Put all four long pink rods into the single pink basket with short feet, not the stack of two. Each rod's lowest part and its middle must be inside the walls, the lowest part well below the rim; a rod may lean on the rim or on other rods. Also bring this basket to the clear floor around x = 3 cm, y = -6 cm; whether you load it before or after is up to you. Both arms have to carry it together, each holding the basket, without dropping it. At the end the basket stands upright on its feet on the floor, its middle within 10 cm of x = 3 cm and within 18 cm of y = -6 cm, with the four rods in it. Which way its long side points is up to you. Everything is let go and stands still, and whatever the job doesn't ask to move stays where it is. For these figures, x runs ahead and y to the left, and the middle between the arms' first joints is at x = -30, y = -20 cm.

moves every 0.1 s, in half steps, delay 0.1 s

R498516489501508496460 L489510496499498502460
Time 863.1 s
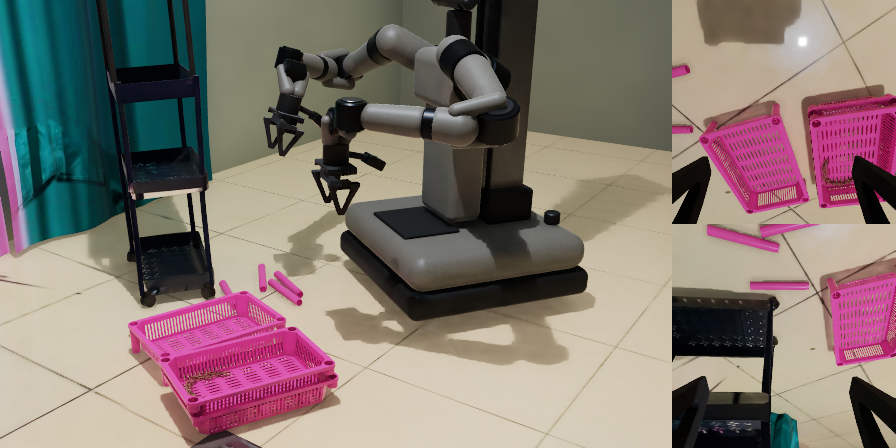C520 R459625726472595486537497407089e504587812 L497638655497600496533498406089e575582623

R496528475503514492460 L477520487499496504460
R492544463502524488469e480516467 L465534485499494508469
R489550455501530485489e478512462 L456542480498492510490e483510506
R490524469500518494500 L470530489500494506500e486492503
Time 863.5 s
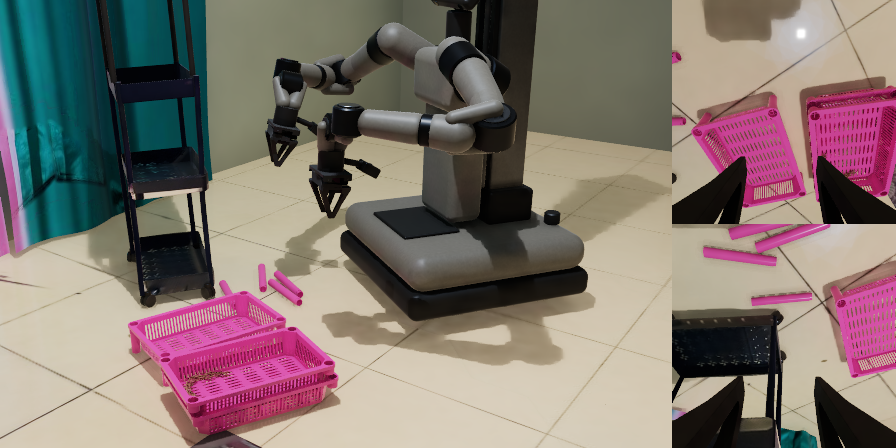C520 R459633721478597493523498403044e502591807 L493643653493600495535497406043e573585624

R491522467498518493500 L467524486497494508500
R490540462499528487500e483508464 L449526477494492515500
R493552455498532482500e481506459 L447544476497490514500
R491544456497532484500 L454552481498490510500e482538513
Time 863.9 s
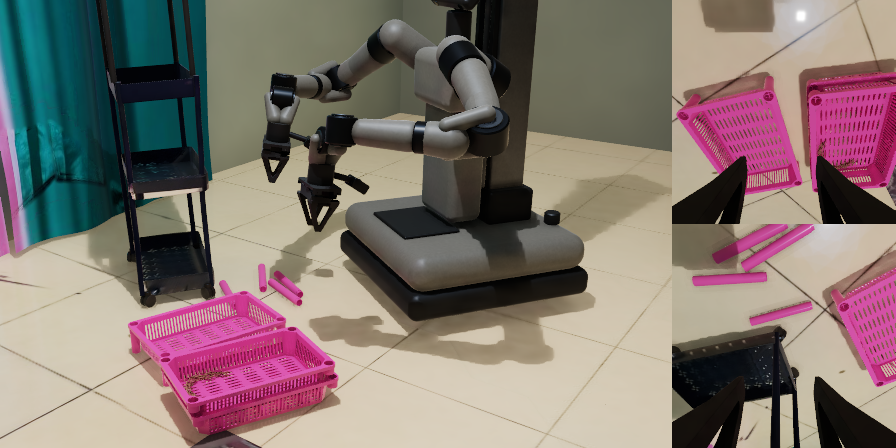C520 R457642715487599497504497400043e499594801 L485649650487599491538497408043e570588625

R486534452494532487500 L452548480498488512500e482536513
R496544454495530485500e486512458 L451546482497488514500
R499552457496530482500e487504461 L451546484497490514500
R493544457493532485500 L453550483497490514500
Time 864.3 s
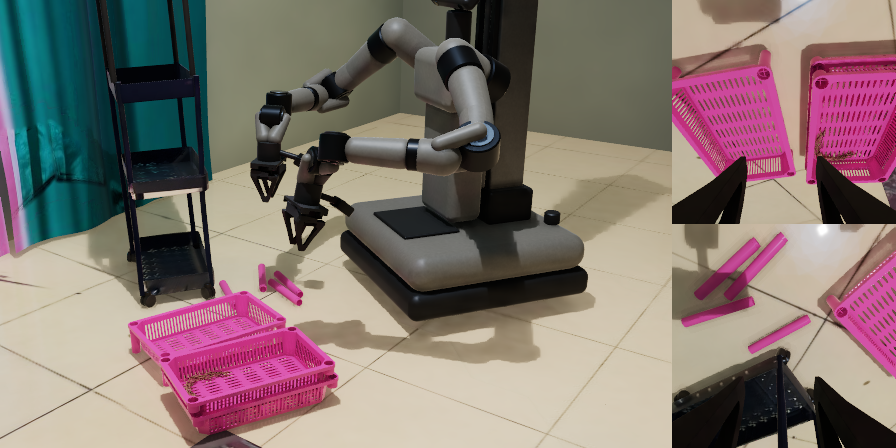C520 R455653708497600497479496402043e496597793 L476658645479597487544497410043e567597628

R486532450490534488500 L451548482497490514500
R495542449488532485500e491514460 L451548482495490513500
R495552456489532483500e493512461 L454548481495488513500
R495546456488532485500 L452548485497490514500
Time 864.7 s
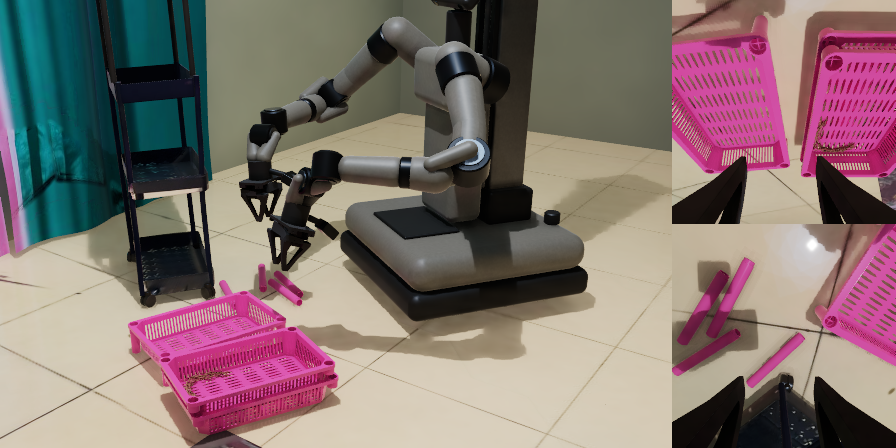C520 R453662700506599491455495411043e495601785 L467668641471594481550498413043e563605632

R491542450485532488500 L455552483498490512500
R496548447486532486500 L457552484496490511500
R497558452486532486500e507534458 L459552485496492511500
R493556449485532488500e510534457 L462554488497492509500
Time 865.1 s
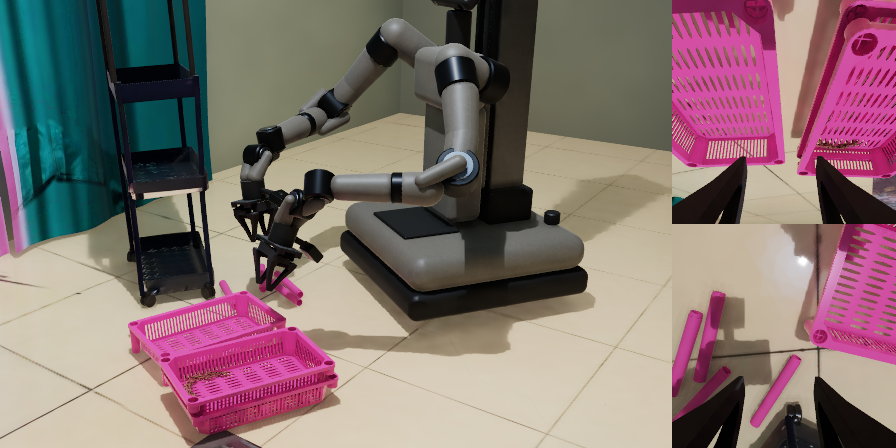C520 R451673692512597481435493425043e496607777 L458678636464590475555499417043e559612637

R497530467489520494500 L477534494500494504500
R500534466489516494500 L479532499501498503500
R491544460489520496500 L475536493
R492544463491518497500 L477536492
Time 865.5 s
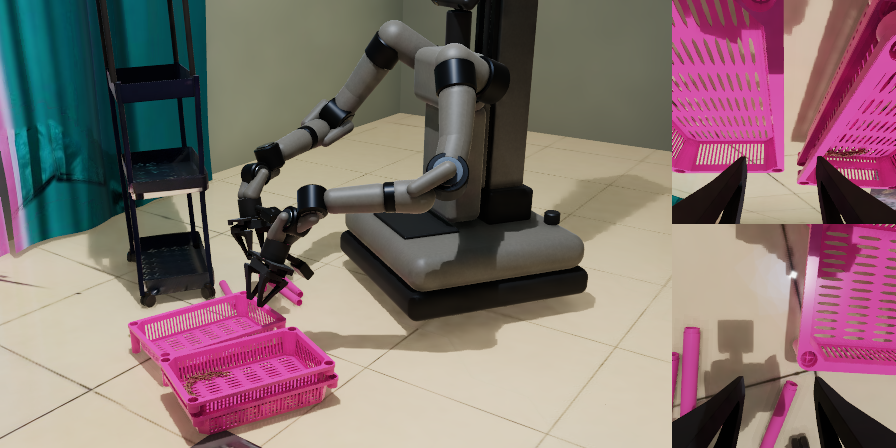C520 R449682686513595472423492437043e497612771 L454687634463589473558500419043e555616642

R502538467493508495500 L477522498
R495530473 L477514500
R495524475 L482514498
R497516473 L486512497
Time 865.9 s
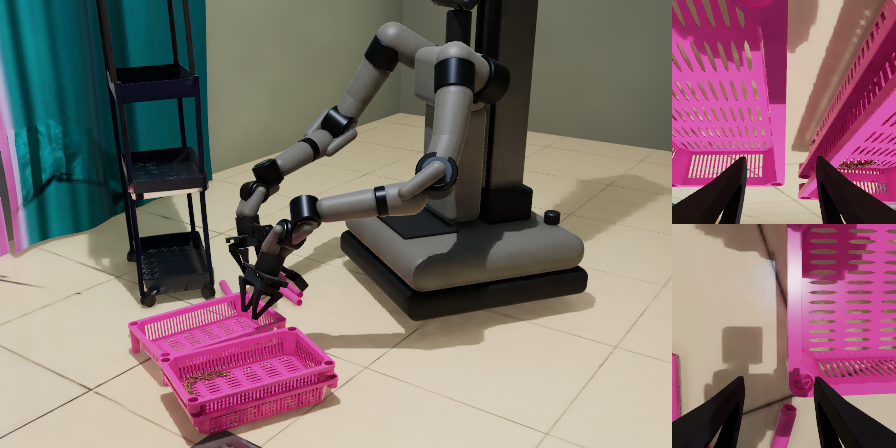C520 R449691682513594469419493442043e499616764 L451692633463589473558500419043e550616645

R498512478 L488508498
R495508483 L488504498
R497506486 L489502496
R497506486 L491502497
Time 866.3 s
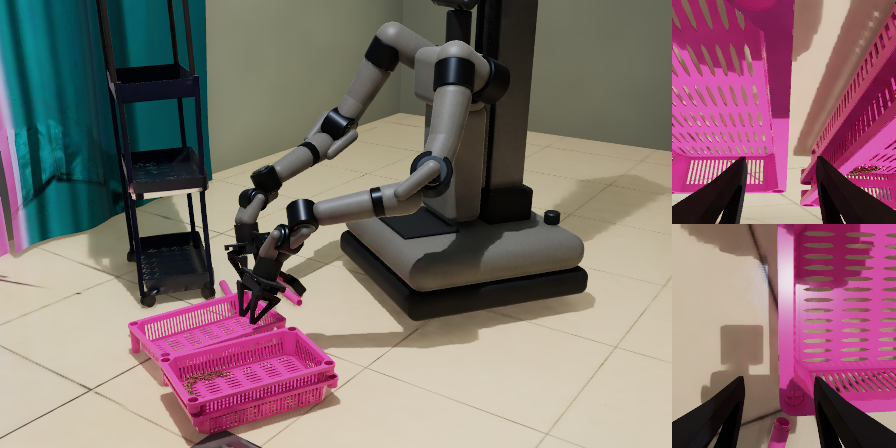C520 R448694679513594469419493442043e499616759 L450695633463589473558500419043e547616647

R497506486 L491504497
R497506486 L491504497
R497504486 L491502497
R498498489 L491498497
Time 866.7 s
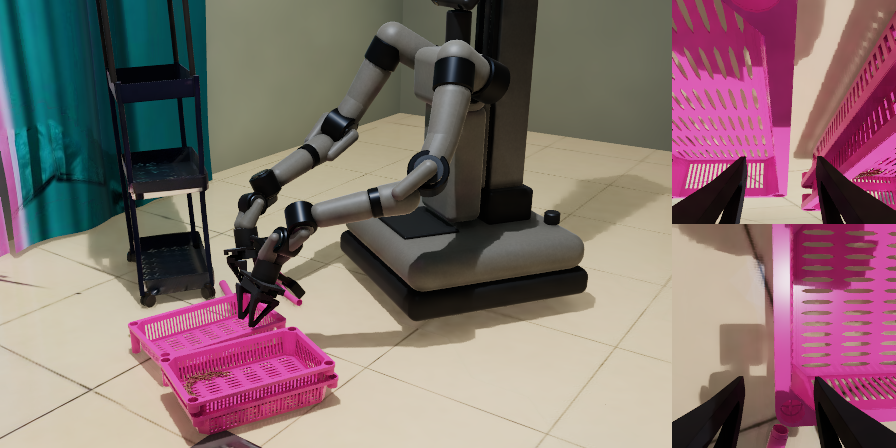C520 R448697678513594469419493442043e500616756 L449696633463589473558499418043e546616648

R497494490 L492496497
R496494492 L493496495
R498494493 L493496495
R498496493 L493496495
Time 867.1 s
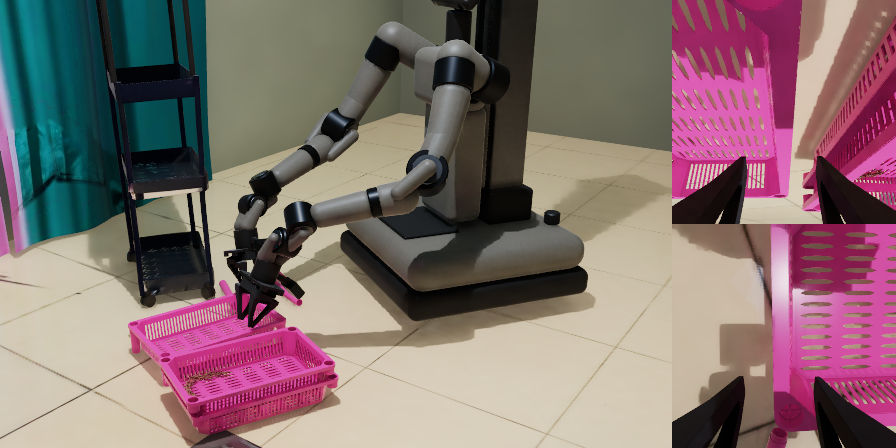C520 R448697677514594469419493442043e500616755 L449696633463589473558500418043e545616648

R498496495 L497496497
R500496496
hold
hold
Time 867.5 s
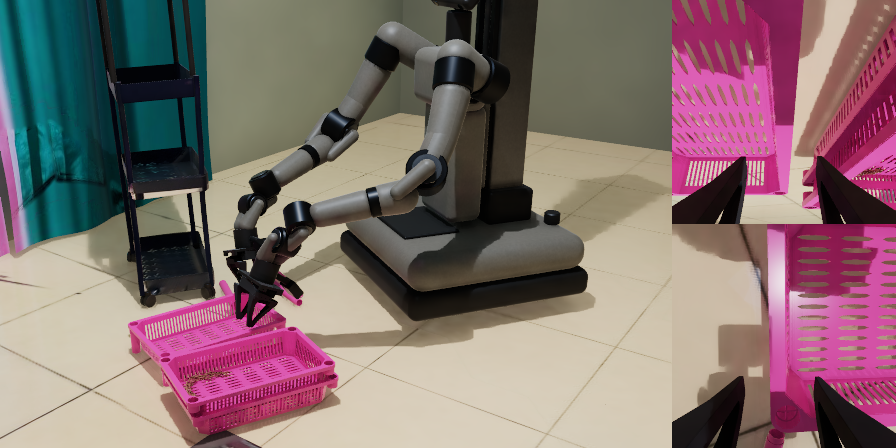C520 R448696677513594468419492442043e500616755 L448696632462589473558500419043e545616649

R502506501 L500504500
R503510499 L500510500
R503512497 L501514498499498502500
R505514498 L500514500
R505514498 L500516504
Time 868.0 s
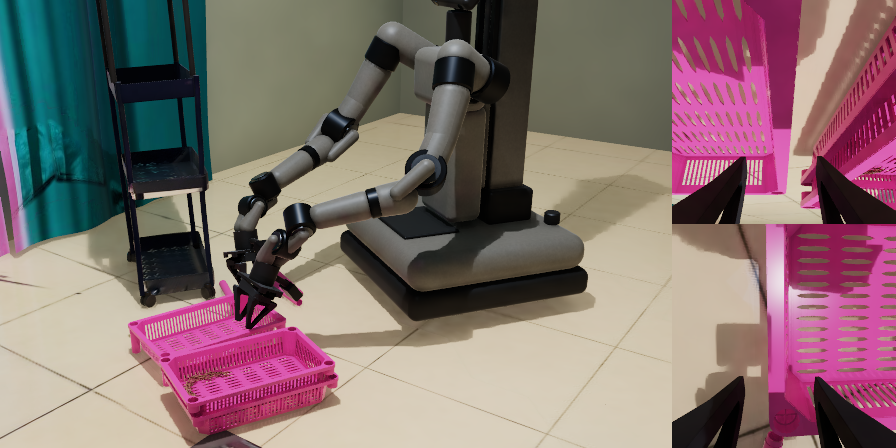C520 R448698676513594468419491442043e500616754 L447697632461588472559500419043e545616649

R507516498 L505518504
R505514498 L503518503
R505508498 L503512503
R503508499 L503512503
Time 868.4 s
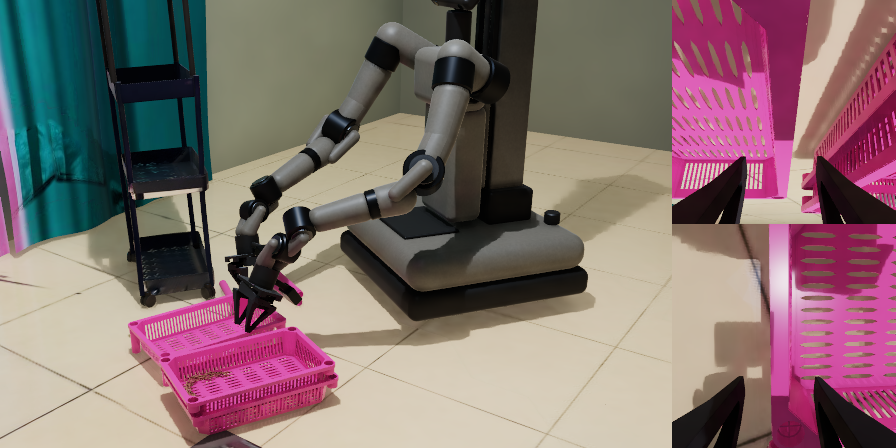C520 R449700676513594468419491442043e500616753 L447699632461588472559500419043e544616650

R500512500 L501514503
R502516501 L503518503
R503514499 L503516503
R503514497 L501514503e485488505
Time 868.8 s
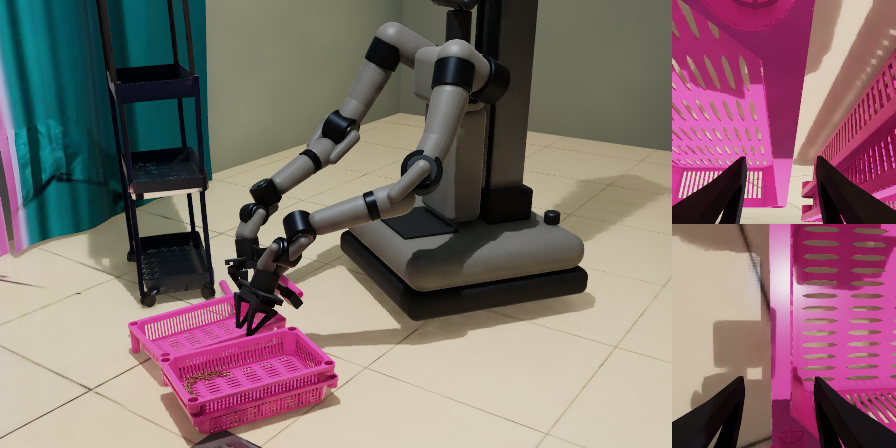C520 R449702676513594468419491442043e500616751 L448702632461588472559500419043e543616651

R503514497 L501516503e483484505
R503514497 L499512502
R503514499 L496510505
R503508497 L498510506
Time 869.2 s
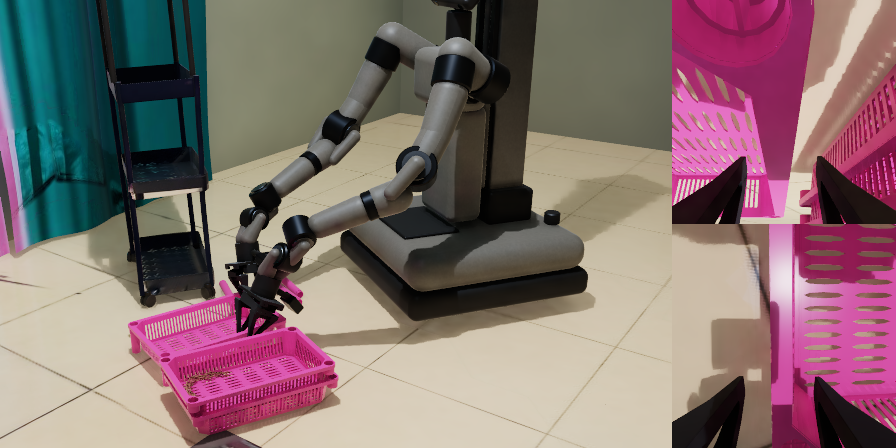C520 R448705676513594468419491442043e501616749 L448705632462588472559500419043e540615652

R503502499 L501506503
hold
hold
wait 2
R502502501502500501460 L500498500500500500460
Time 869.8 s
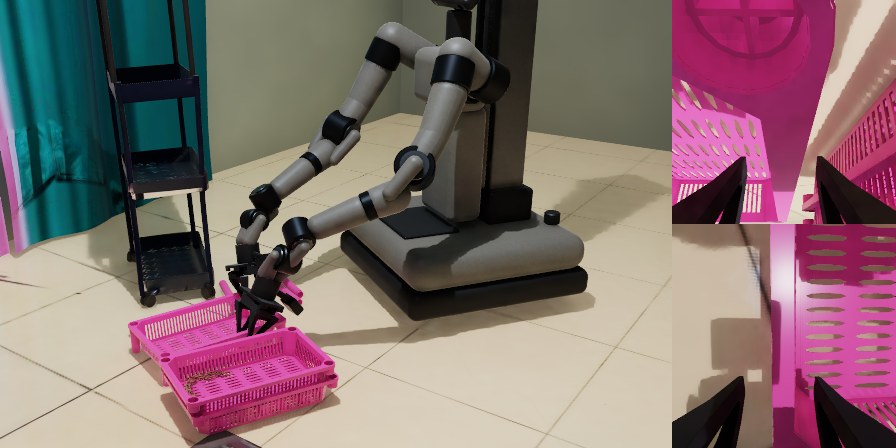C520 R449706676513594468419491442043e501616748 L448706632462588473559500419043e539615653

R502502501502500501460 L500498500500500500460
R503502499500500500471 L500500500498500499472
R500502500500500500488 L501502498498500499486
R500502500500500500488 L500500500500500500487
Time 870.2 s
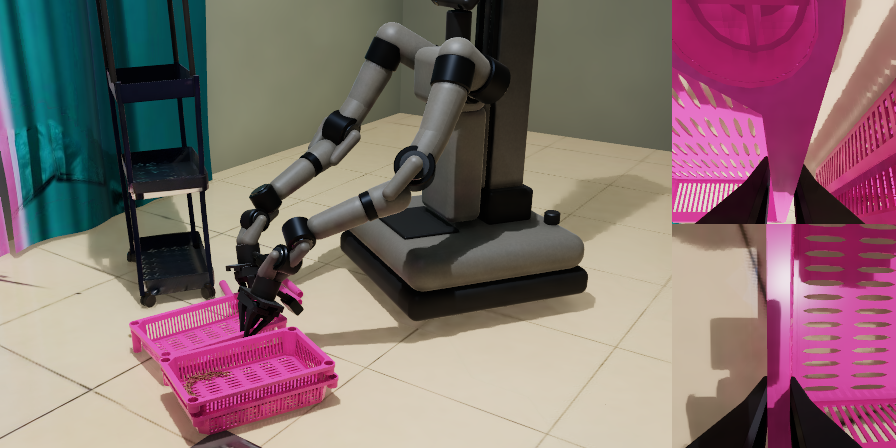C520 R449706676513594468419491442013e501616748 L448706632462588473559501419014e540615653

R500500500500500500488 L498498499500500500487
R500482500 L500482500
R504466501 L501464503
R509458503 L512460502
R519466513 L521468508
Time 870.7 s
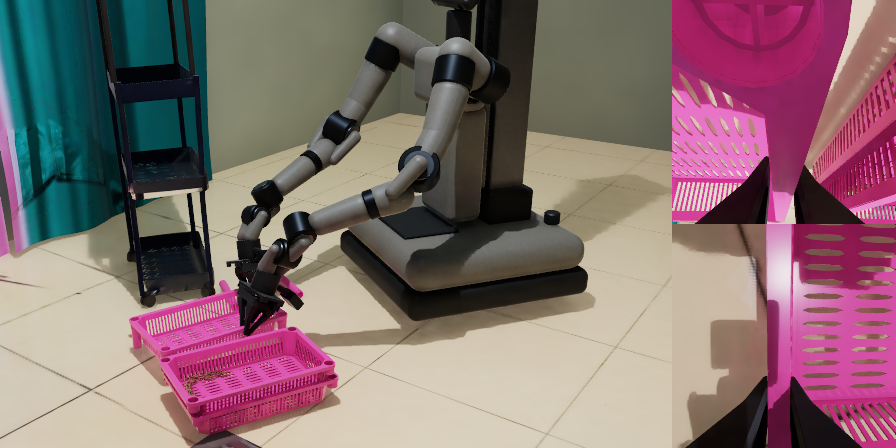C520 R449702676512594467419490442012e501617753 L448701632462588472559500420014e543614650

R538478523503502497490 L539480516501504498490
R558490528 L556492521501506496490
R570502530503504497490 L564504528501506496490
R572506531503504497490 L567508527501506498490
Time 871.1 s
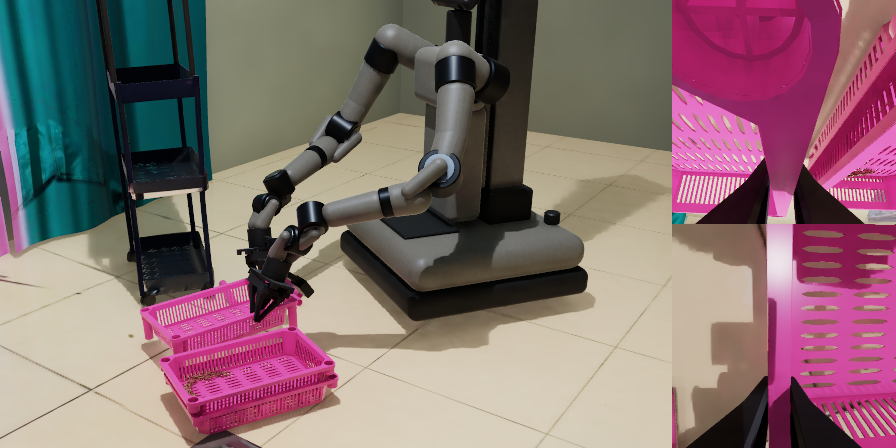C520 R457697679511594468418490444012e502620765 L456696635461588473557500418014e553614642

R572508531501504498490 L564508522
R572508529499504497490 L564508524500504500490
R574506525499504497490 L566508522501506498490
R572504525501504498490 L565506520
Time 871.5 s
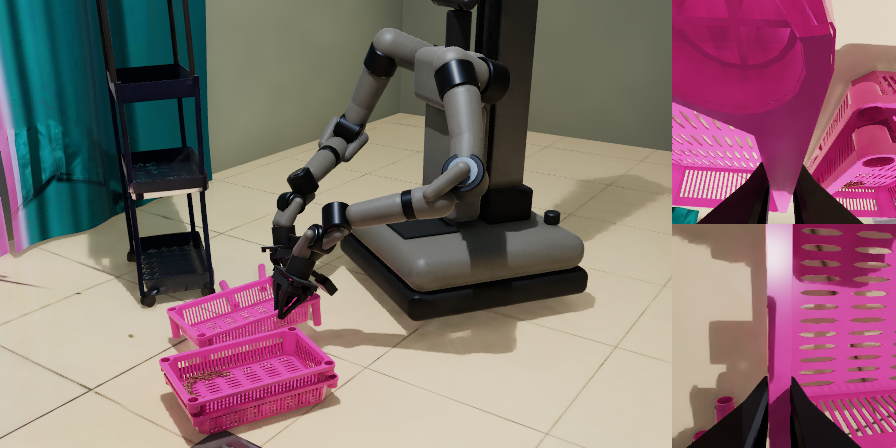C520 R471698685510594468416491447012e506623776 L468697641461588475554500416013e565614637

R572504525501504498490 L565506520501504498490
R572502525501504498490 L564506522500504500490
R574504525501504498490 L564506524500506500490
R575506523 L566508524
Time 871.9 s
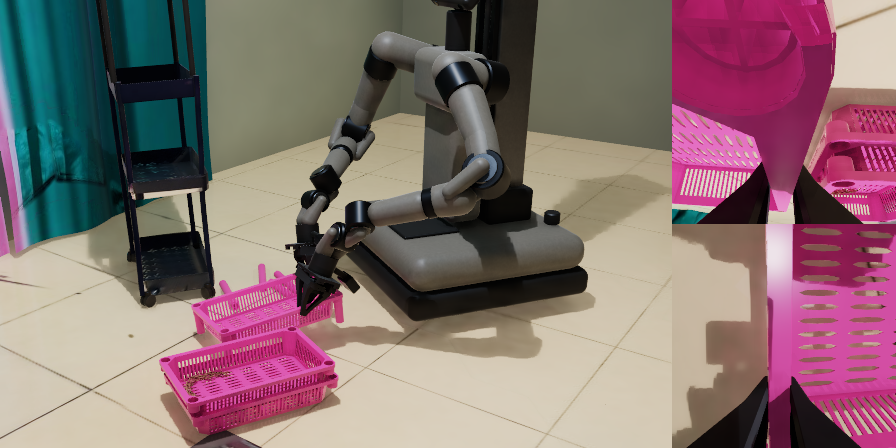C520 R485698689510594468414492450012e511625784 L480697646460589477551500414013e575611633

R572506525501504498490 L562506523498504499490
R564506522e530512528 L556506523498504499490
R542504513 L536504513
R534510513 L528510510
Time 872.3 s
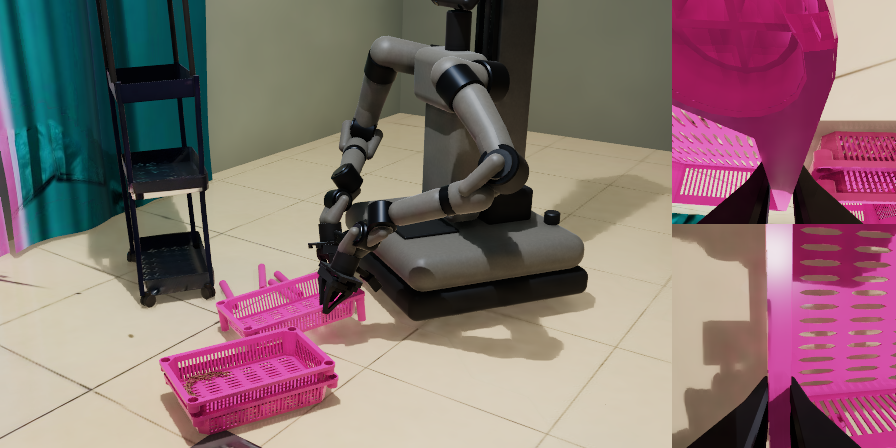C520 R498699694509594468412492453012e516626789 L492698650460589478548500413013e582608631

R533514514 L532516512
R538516514 L533518514
R529510509 L524514509
R519514505 L519518507501502496490
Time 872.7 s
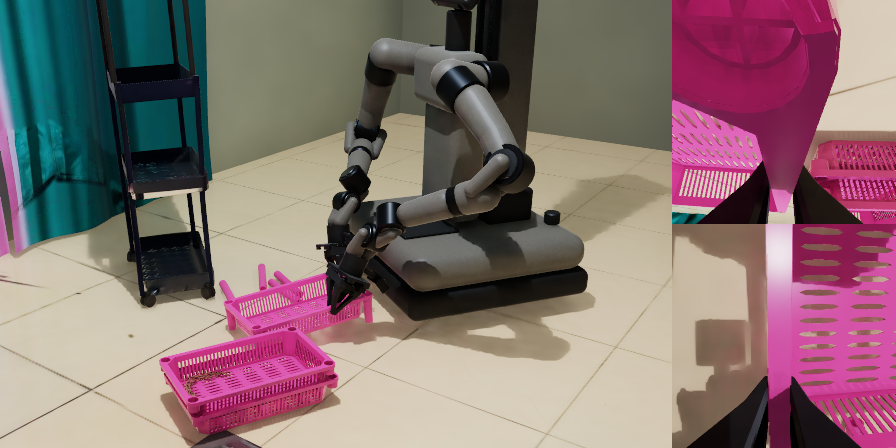C520 R501701696508594467412491453012e518627791 L496700652459588477549500413013e585608631

R516518504 L515524506
R516520504 L514524509
R515522506 L514526507
R515520506 L514526507
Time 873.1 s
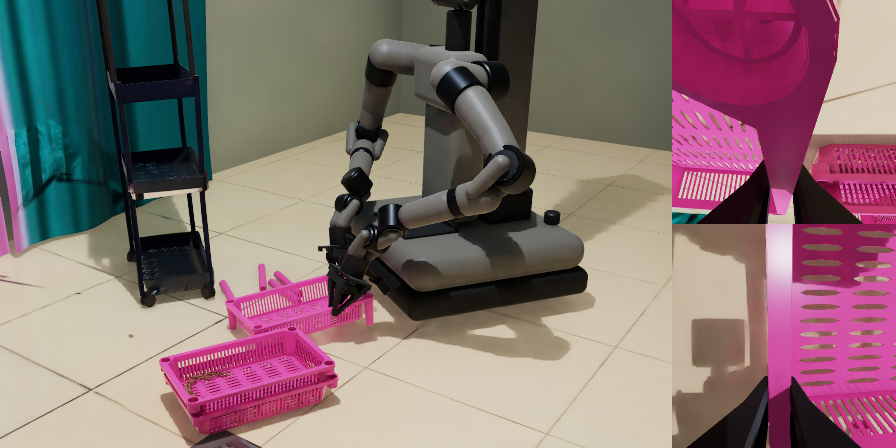C520 R502703696507594467412490453012e519628792 L496701653458588477548500412013e585609631

R517520506 L514528507
R517522506 L517528506
R518516504502500494490 L515524506
R516510504502500494490 L515518506
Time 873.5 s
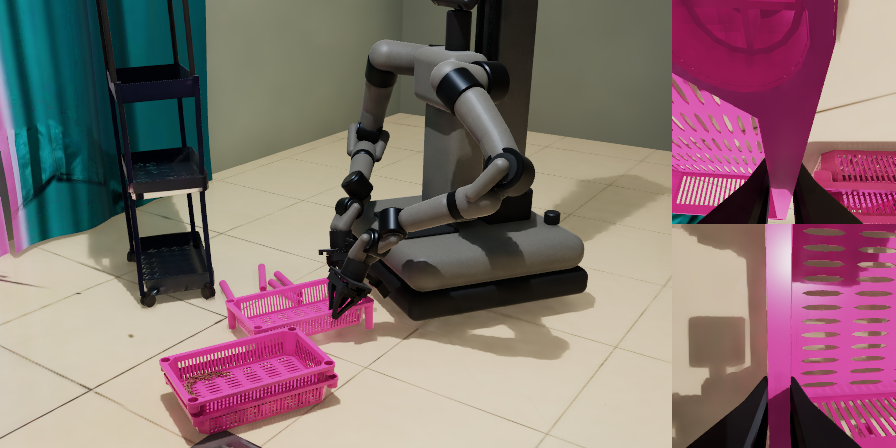C520 R502705696506594467412489453012e520628792 L496703653458588478548501412013e585610632

R516508504500498494490 L515516506
R516508502500498494490 L516516504
R516508502502498494490 L515516506
R516506502502498494490 L515516506
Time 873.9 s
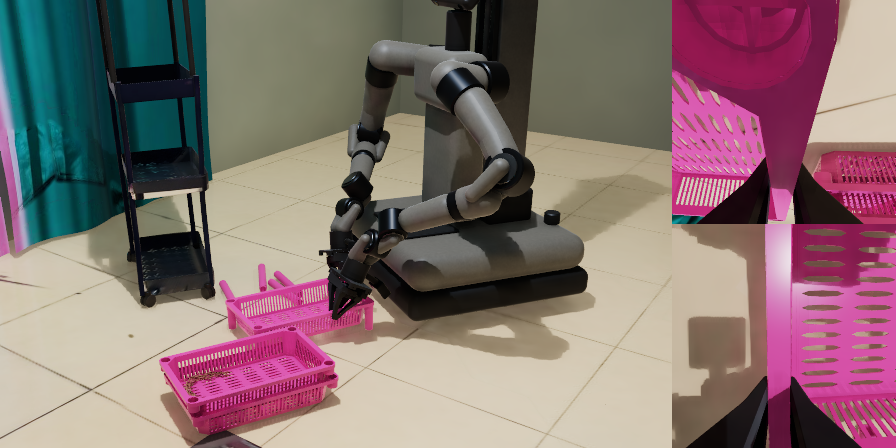C520 R502705696506594467412489454012e520629792 L496703653458588478548501412013e585610632

R516506504 L513514505
R514506503 L513514505
R514504503502498494522 L513514505501502496525
R514504503501498496522 L513514505501500496525
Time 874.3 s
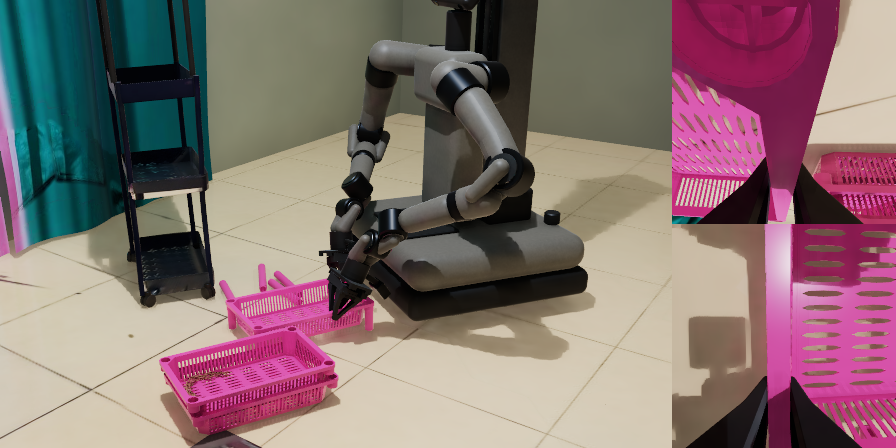C520 R503706696508594467412491453014e520629791 L497704653458588478548501412015e585611632

R504504501500500500518 L511510504501500496520
R480494497498502506500
R480494497498502506500 L496496499
R484494498 L496496499
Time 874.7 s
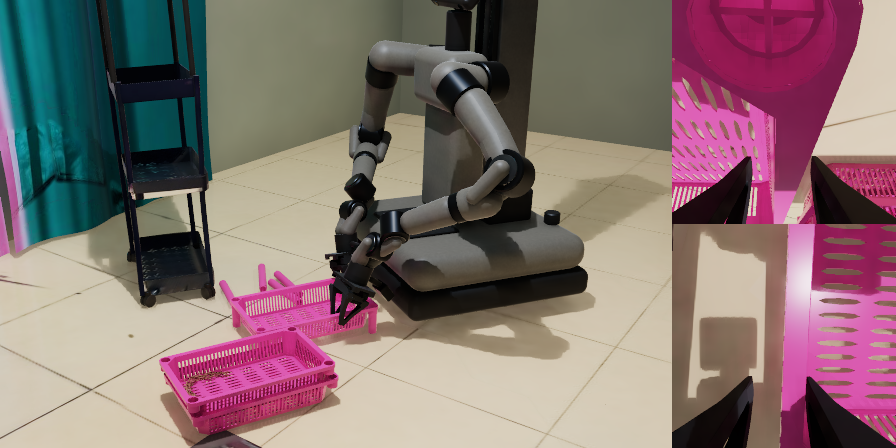C520 R507707697512594468412495452033e521629792 L499706654460589478548500412037e585611632

R488496498 L498498499
R484470496499502504500 L492472499
R480446497500502506500 L485448494
R471438509504506506500 L488422485
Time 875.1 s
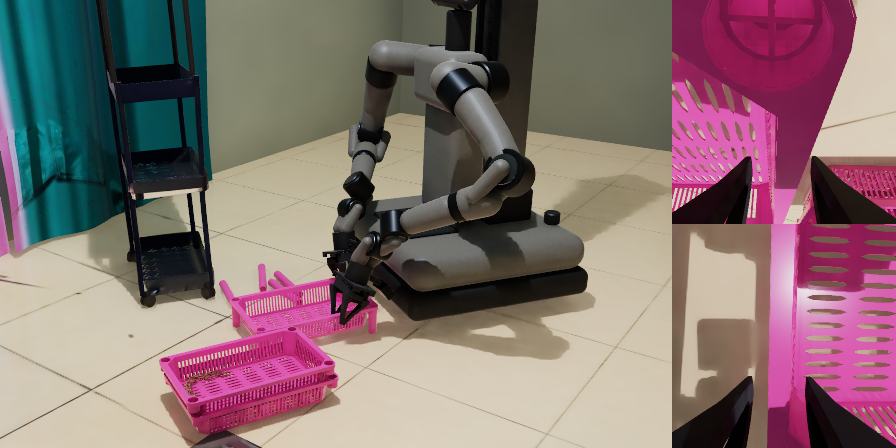C520 R504704696509594467412492453033e520628792 L499704654461590479548500412037e585609632

R475450523508508501500 L498414478
R461476541511510500500 L513426464
R450492548511510500500 L519440456
R455502545511510500500 L515456461
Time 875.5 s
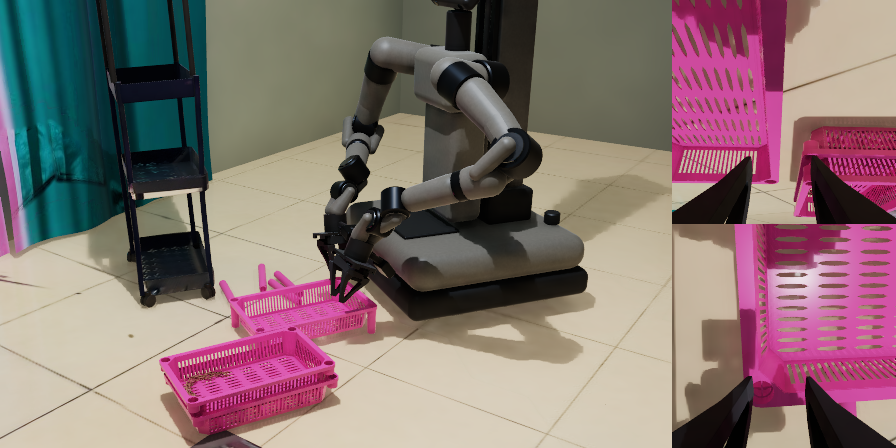C520 R497695700505595470410492458033e516624794 L500690651461590479548500412037e587598627

R457508542511510500500 L513460458
R455518545511512498500 L519458456
R444522554515514501500 L525456445
R464518540511510500500 L514468456
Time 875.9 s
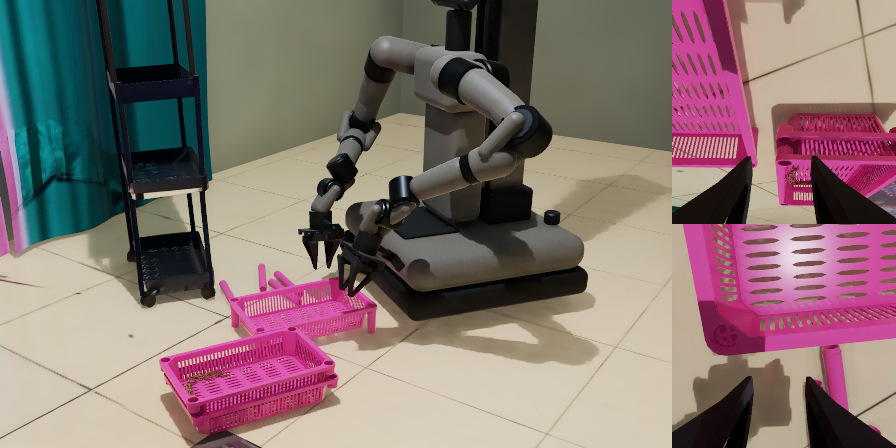C520 R487696708502597476407493464033e515622796 L504683643462590479548500412037e590586624

R467516537510510497500 L513468458
R456518543511512498500 L518462458
R445520552513514499500 L526456441
R464512534509508499500 L519468456
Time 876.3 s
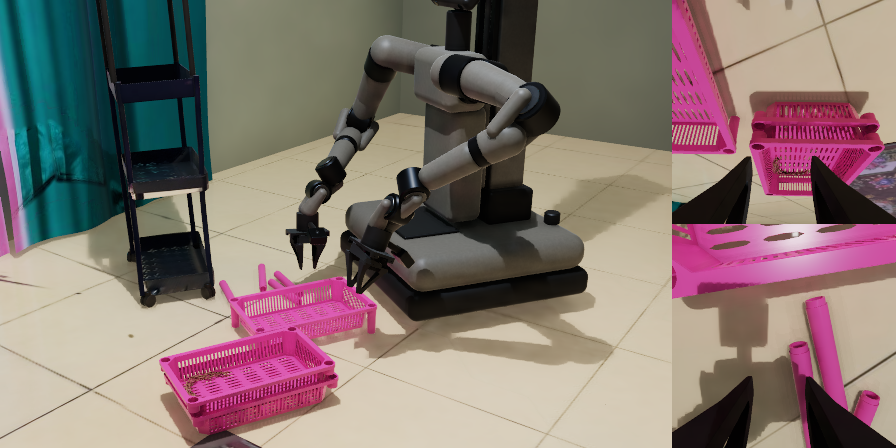C520 R477700716499599483405494471033e513620796 L509677634461590479548500412037e592575624

R467514532509508499500 L513474471
R458518540511510498500 L513476477
R446520548511512498500 L516474470
R462510527507508498500 L512480474
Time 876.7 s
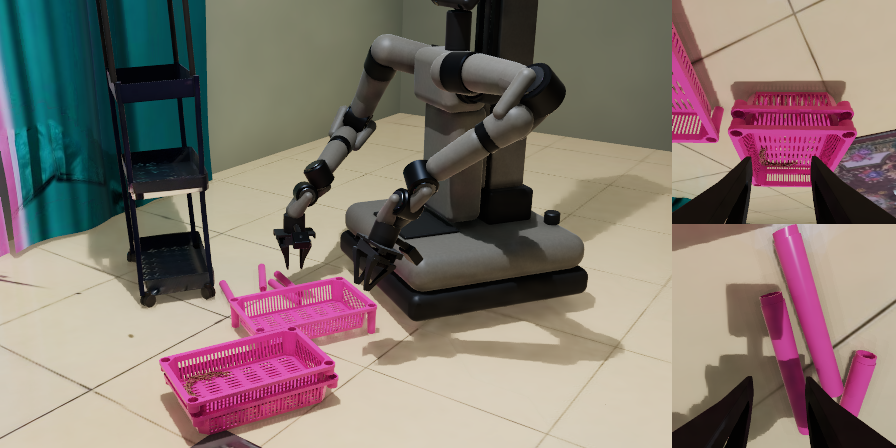C520 R468703725498600491403496477033e512619796 L512672627461590479548500412037e594567624

R467512526506508496500 L506486483
R458516532508510496500 L507490488
R448516543509510499500 L507488486
R464510527507506498500 L507490488
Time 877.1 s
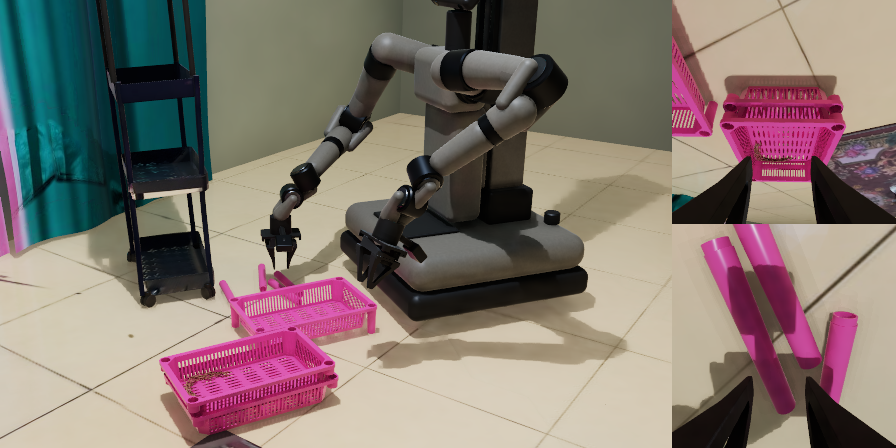C520 R459706733498600497401498484033e510619794 L513669624461589479547500412037e595563625

R473510520 L502494494
R474510518501502498500
R475508523
R481506516503502499500
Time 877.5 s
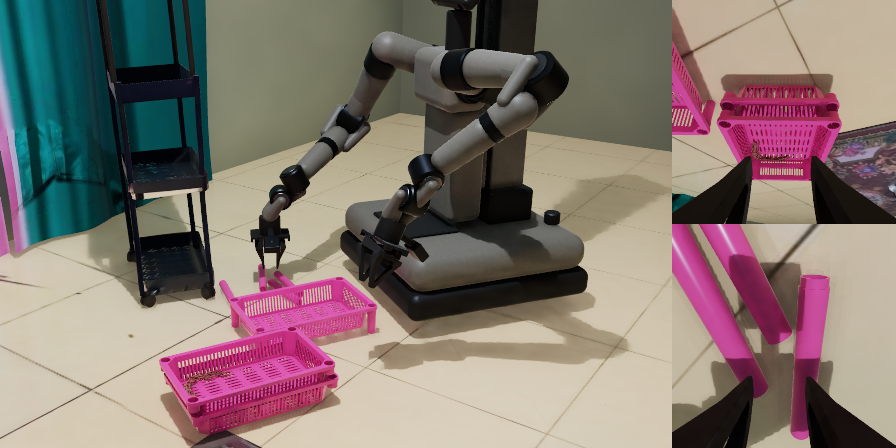C520 R452708738498600500401498486033e508619793 L514669623461589479547500412037e595562625

R486506510
R488504508
R488502508
R491504507501502498500
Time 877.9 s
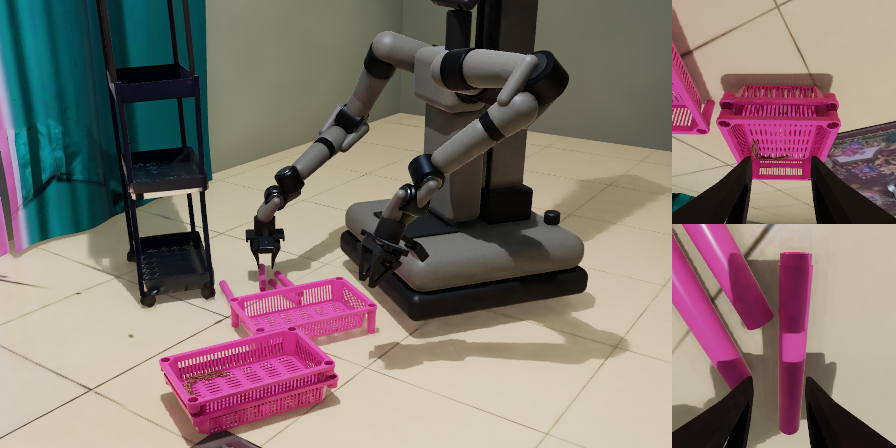C520 R449710741498600501401498486033e508618792 L514668623461589478548500412037e595562625

R493504506
R493504506
R493502506
R496500505
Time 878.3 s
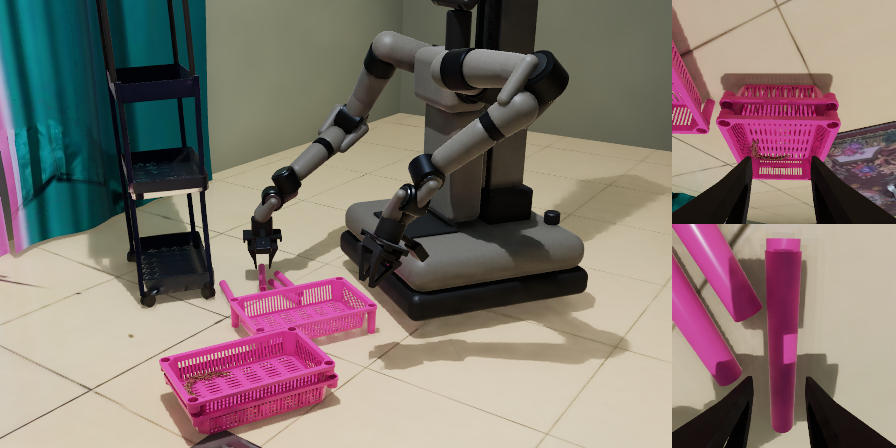C520 R447710742498600501401499487033e507618791 L514668623460589478548500412037e595562625

hold
hold
hold
R504504495501502496506
R505508491501502498506
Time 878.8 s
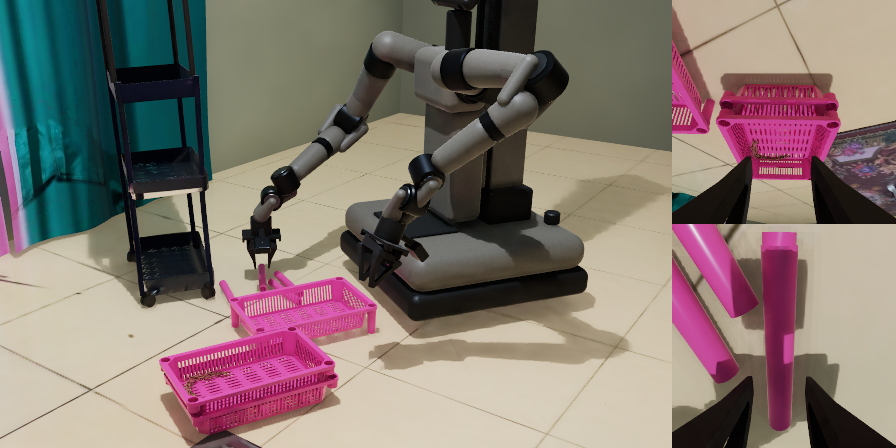C520 R447710742499600501401499487034e507618791 L514668623460589478548500412037e595562625

R507508488
R508510490
R506514496
R504518501
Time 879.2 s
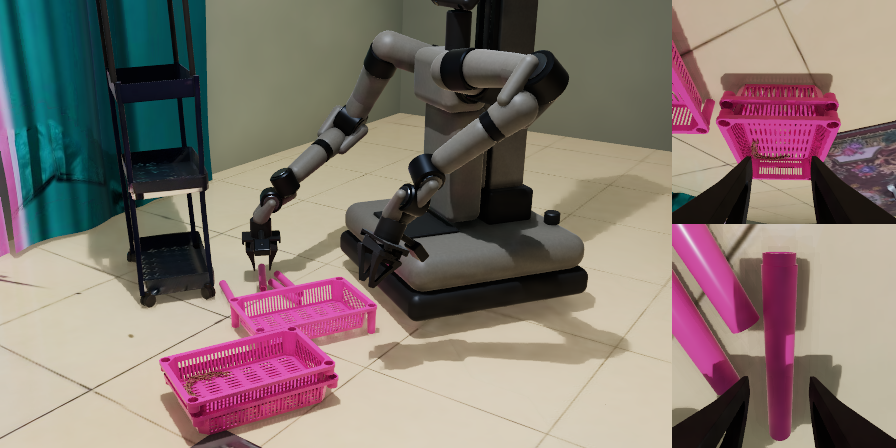C520 R447711740500600500401500487037e507619789 L514668623460589478548500412037e595562625

R506520502
R504518501
R501516498
R498516499
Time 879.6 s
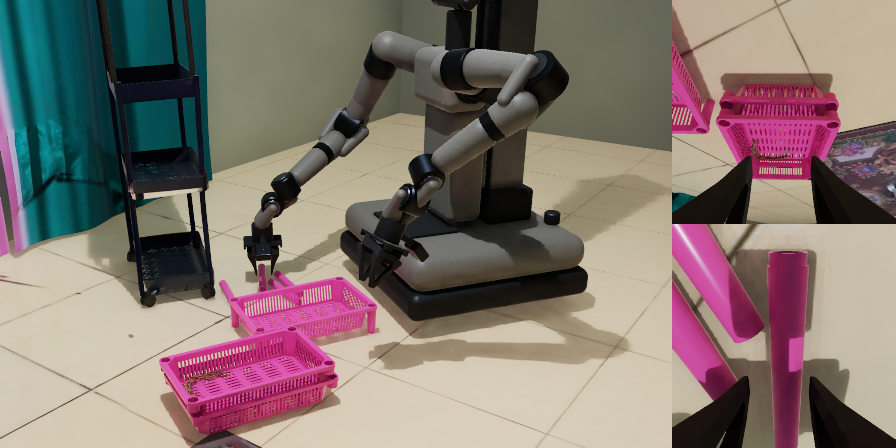C520 R448714740500600501401500488037e507621788 L514668623460589478548500412037e595562625

R500516500
R500514500
R500510500
R501508498
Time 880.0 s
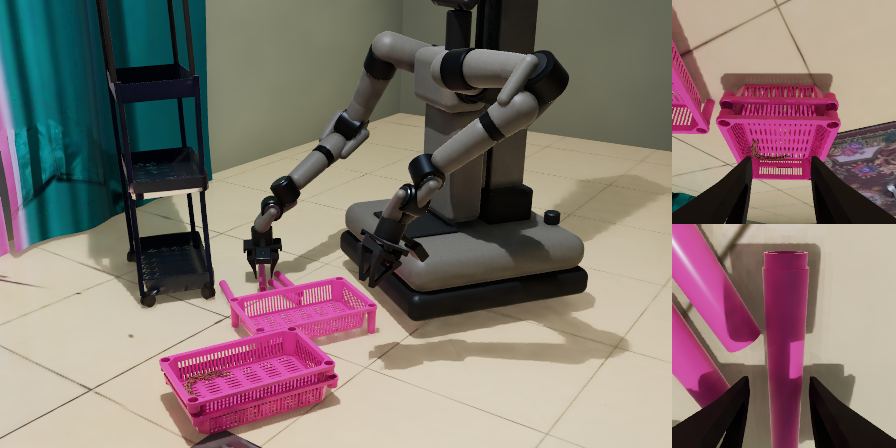C520 R448717740500600501401500488037e508622786 L514668623460589478548500412037e595562625

R501506498
R500504500
hold
hold
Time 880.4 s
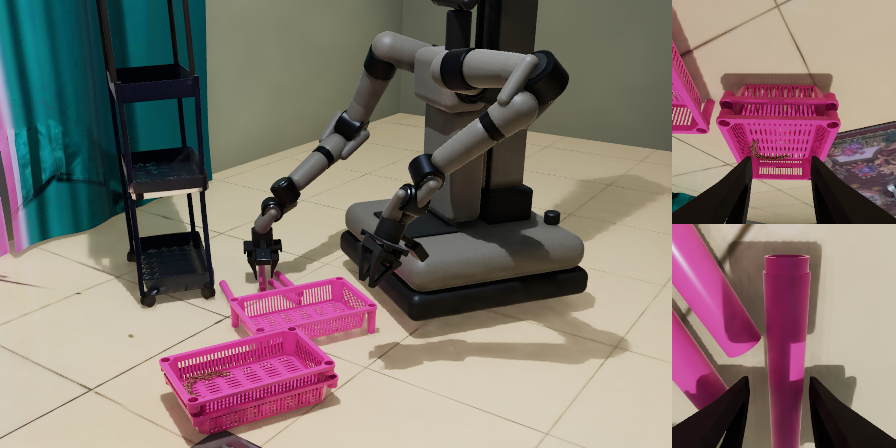C520 R448717740500600501401500488037e508622786 L514668623460589478548500412037e595562625

hold
hold
hold
hold
R500500500501502498462
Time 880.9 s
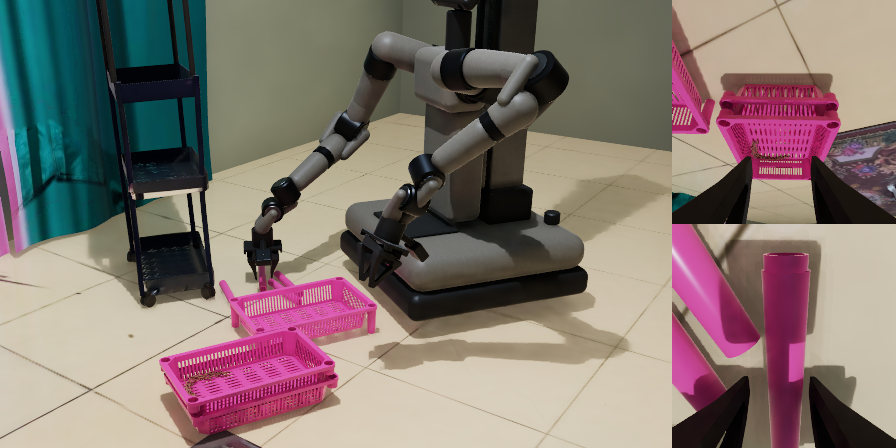C520 R448718740500600501401500488037e508622786 L514668623460589478548500412037e595562625

R500500500501500498462
R501500498500500500477
R500500500500500500481
R500498500500500500481
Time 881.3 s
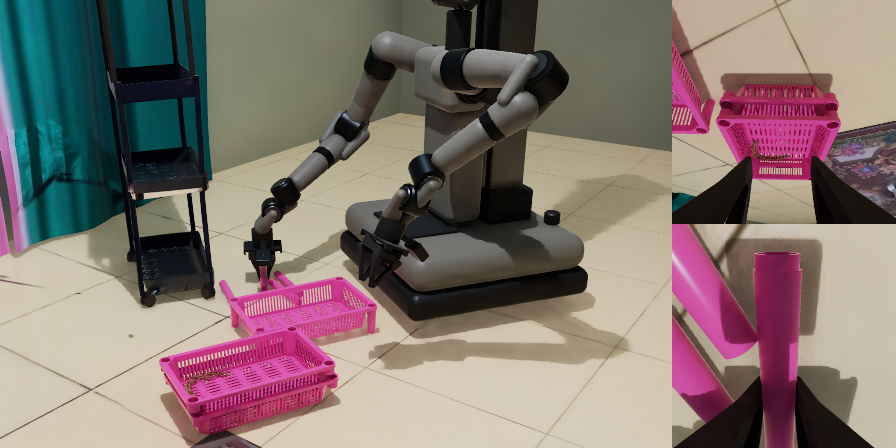C520 R448718740500600501401500488019e508622786 L514668623460589478548500412037e595562625

R500498500500500500481
R500474500
R500446500500498500490
R502416488499486502490
R501402481500476504490
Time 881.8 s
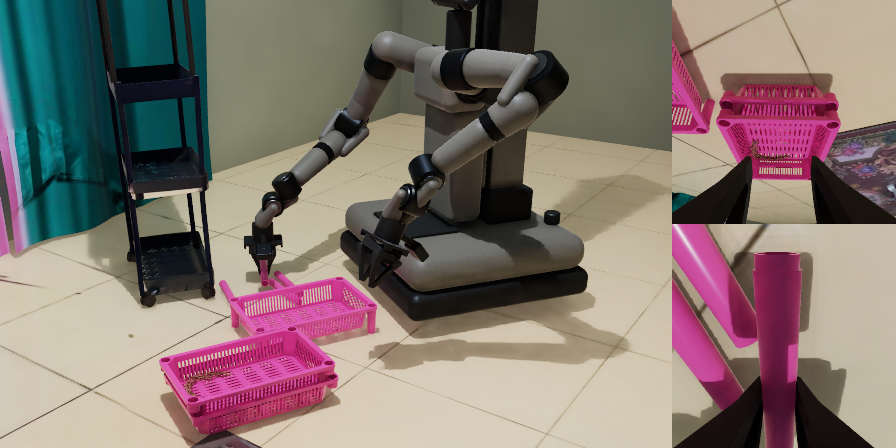C520 R448711739499600501401499485019e507620789 L514668623460589478548500412037e595562625

R506426460500476504490
R508452450500480504490
R512470445499480504490
R519482432497478501490
